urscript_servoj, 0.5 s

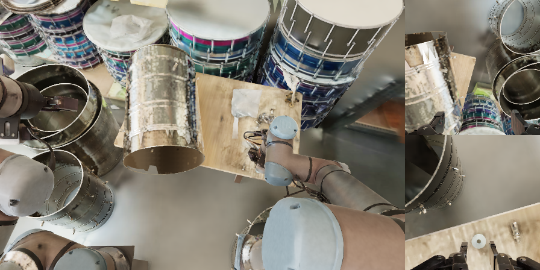R joints 78 -91 141 -140 -90 19, 364 -249 37, 0 0 -100, 51 86 0, 31. L joints 71 -127 113 -103 -81 -16, 373 360 433, 49 -1 -87, 1 100 -1, 87. Camera 4 -4 954, 48 -1 -88, -1 -100 1
servoj([1.3556, -1.5804, 2.4638, -2.4454, -1.5641, 0.3307]) # right
rq_move(166) # right
servoj([1.2395, -2.2165, 1.9674, -1.8022, -1.4222, -0.2762]) # left
rq_move(2) # left

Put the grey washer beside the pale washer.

servoj([1.1426, -1.4490, 2.1987, -2.3140, -1.5625, 0.5653]) # right
rq_move(168) # right
rq_move(0) # left
